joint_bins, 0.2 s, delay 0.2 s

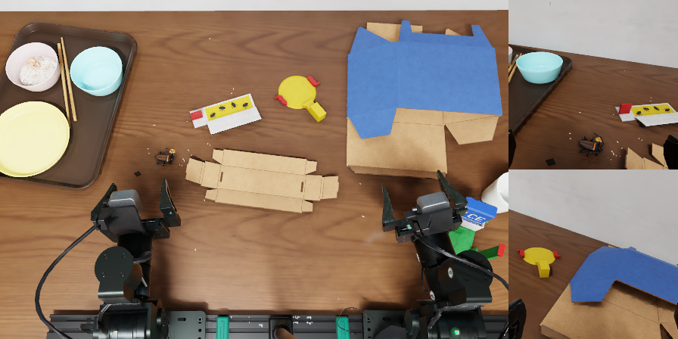R joints 2 1 0 -3 -9 -16, 242 -220 185, 98 18 -8, 19 -95 26, 90. L joints 1 2 1 -8 -1 -6, 243 261 170, 99 5 -16, 7 -99 9, 90. Camera 18 52 908, 33 1 -94, 0 -100 -1

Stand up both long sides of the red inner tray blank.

166 141 133 126 160 112 82 128 128 128 128 128 128 255
